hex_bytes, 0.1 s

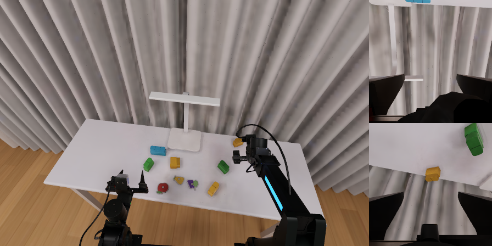R 318 760 449, 17 78 60, -98 17 6, 84. L -222 730 344, 6 7 100, -100 2 6, 84. Camera 983, 0 76 65, 100 -1 0

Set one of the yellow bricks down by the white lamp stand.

7547CE92477A85B7A4000800800800800800800000
